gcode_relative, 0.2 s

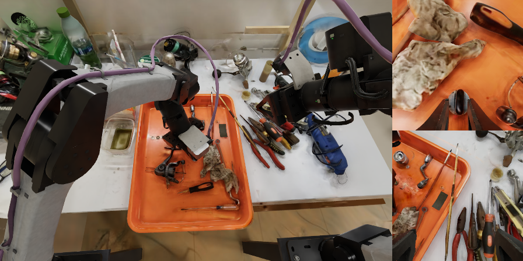R 321 -190 199, 50 35 -80, 49 -87 -7, 69. L 269 -6 27, -46 -34 -82, -62 79 2, 16. Camera 55 13 567, 47 -5 -88, -6 -100 3

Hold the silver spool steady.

T1 G91 G1 X0.0 Y0.0 Z0.0 A0.0 B0.0 C0.0 S68.2
T2 G91 G1 X-1.4 Y-1.1 Z0.4 A0.0 B-0.6 C-0.3 S16.3
